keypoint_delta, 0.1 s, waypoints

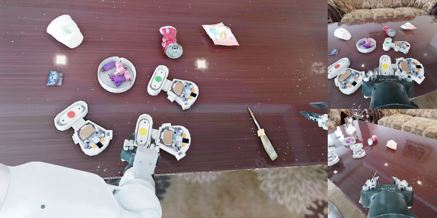R 557 727 389, -46 71 54, 76 0 65, 45. L 94 804 304, 10 64 76, 99 1 -14, 42. Camera 866, 17 89 43, 98 -19 0

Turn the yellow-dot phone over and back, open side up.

R500500500497500496503500502 L500490500459499507542500495
